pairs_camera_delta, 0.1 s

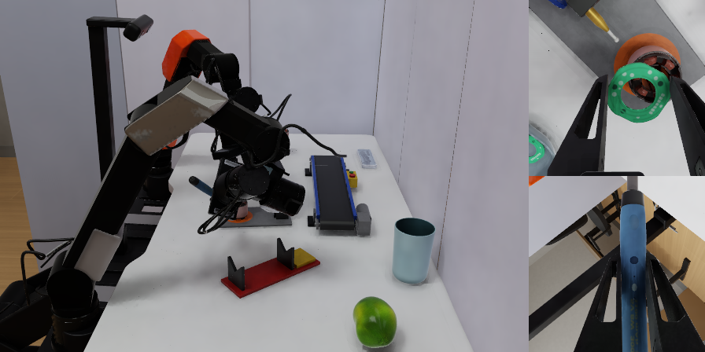R -97 37 1058, -40 17 90, -20 95 -26, 15. L -43 12 1195, 23 95 20, -62 30 -73, 40. Camera 573, 0 -92 -40

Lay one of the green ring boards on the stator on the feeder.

R: rotation rx=+0.1 ry=+0.0 rz=-0.1 grip=-15 | L: position x=-3 y=+8 z=-5 rotation rx=+0.5 ry=+0.1 rz=+0.0 grip=-6
